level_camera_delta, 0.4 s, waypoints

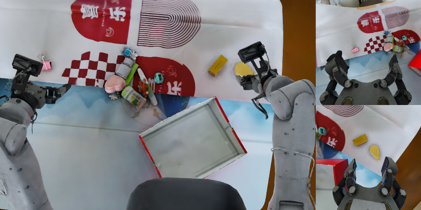R 283 1163 328, -26 82 52, 90 1 43, 78. L -308 1063 289, 25 61 75, 94 2 -33, 121. Camera 1287, 0 98 19, 100 0 0

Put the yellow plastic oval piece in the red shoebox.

R506574540481479487499
